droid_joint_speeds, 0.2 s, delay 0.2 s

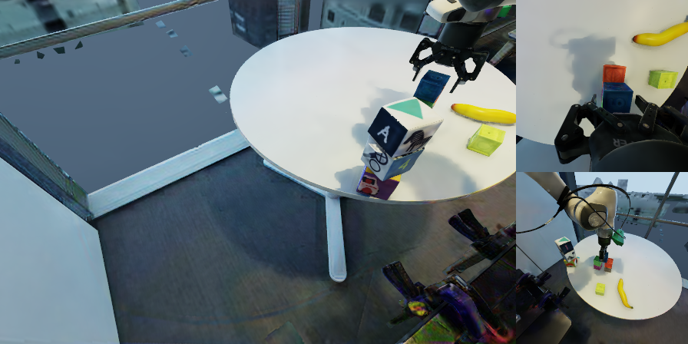R joints -31 29 6 -112 -5 140 -130, 561 -265 136, 0 0 -100, -95 -31 0, 88. Camera 275 413 539, 56 -27 -78, -50 -86 -6

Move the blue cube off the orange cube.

[0.00, 0.00, 0.00, 0.00, 0.00, 0.00, 0.00, 0.00]
